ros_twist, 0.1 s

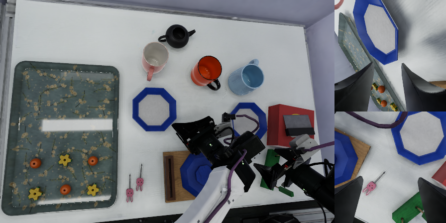R 248 -224 146, 60 33 -73, 48 -88 0, 81. L 343 26 76, 67 31 -67, -50 -48 -72, 40. Camera 300 200 708, 15 -21 -97, -2 -98 21

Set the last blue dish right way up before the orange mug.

right_twist: {linear: {x: -0.026, y: 0.069, z: -0.029}, angular: {x: -0.10, y: 0.20, z: 0.14}}
right_gripper: {position: 0.082}
left_twist: {linear: {x: -0.010, y: -0.031, z: 0.140}, angular: {x: -1.01, y: 0.33, z: -0.76}}
left_gripper: {position: 0.040}
